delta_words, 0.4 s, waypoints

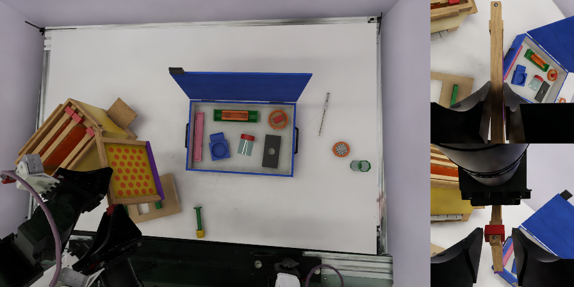R -292 551 -119, -46 6 89, 78 -45 43, 38. L -329 579 -31, -3 67 75, 77 -46 44, 14. Camera 896, -13 99 5, 99 13 0

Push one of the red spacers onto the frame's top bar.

R right 4 down 1 near 5 tipright 2 close 1 L down 1 away 2 ccw 1 close 14
